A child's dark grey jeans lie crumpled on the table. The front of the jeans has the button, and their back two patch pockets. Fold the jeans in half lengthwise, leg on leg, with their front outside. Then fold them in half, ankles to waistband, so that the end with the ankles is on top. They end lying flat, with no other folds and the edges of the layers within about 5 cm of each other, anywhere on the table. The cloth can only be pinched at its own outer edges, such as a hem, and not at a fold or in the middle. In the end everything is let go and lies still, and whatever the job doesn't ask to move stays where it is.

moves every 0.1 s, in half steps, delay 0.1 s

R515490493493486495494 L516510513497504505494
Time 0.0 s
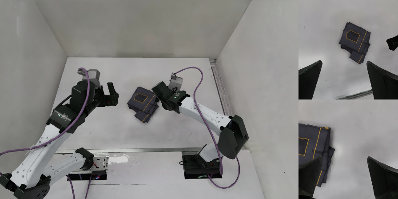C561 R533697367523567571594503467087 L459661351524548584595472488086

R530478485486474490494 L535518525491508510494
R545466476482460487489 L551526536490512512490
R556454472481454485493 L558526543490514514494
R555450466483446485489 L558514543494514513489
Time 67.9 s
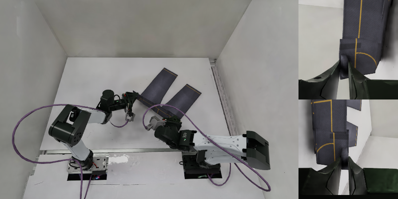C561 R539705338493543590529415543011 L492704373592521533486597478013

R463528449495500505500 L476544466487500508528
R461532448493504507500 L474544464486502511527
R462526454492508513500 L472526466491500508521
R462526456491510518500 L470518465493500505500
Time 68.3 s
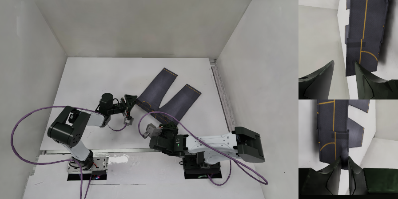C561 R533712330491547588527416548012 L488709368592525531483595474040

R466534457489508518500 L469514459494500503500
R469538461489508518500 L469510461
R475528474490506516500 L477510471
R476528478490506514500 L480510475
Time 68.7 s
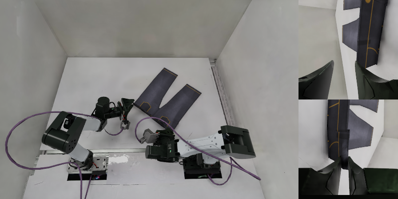C561 R531718325491550586532419550012 L485709362592525532483595474040

R474526480488504514500 L480512477
R472530476488502512500 L480514475495500505500
R472526480488502512500 L482512479
R473524482488502512500 L487512482
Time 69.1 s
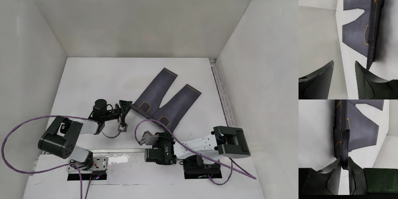C561 R530722322491551585535421551012 L482708359591525532483595475040

R475522484488502510500 L487516484494502503500
R475520484488500510500 L486520486492500503500
R477522484487500508500 L486518486492500503500
R477522486489500508500 L487516486494500503500
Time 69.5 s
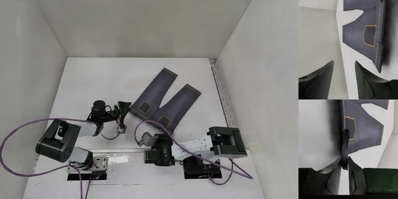C561 R528724321490553584537423552012 L481709358591525532483595474040

R479522485489500508500 L489514486494500503500
R482520487489498506500 L490516488494500503500
R484514489491498506500 L493514493494500503500
R487510492492498503500 L493514495492500503500
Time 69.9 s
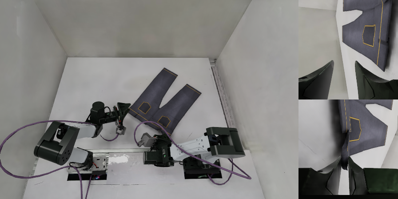C561 R527726320489554583539425553012 L480709356592525532483595475040

R490508491492498503500 L493514497492500503500
R493508493492498501500 L493514497492500503500
R493508493492500501500 L494514499494500503500
R495508495494500501500 L496512499
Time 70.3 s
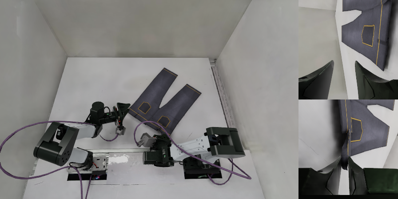C561 R526726320488555583539426555012 L480709356591526531482595473040

R495504497 L498508498
R496502499 L500506500
R496500499
R496498501
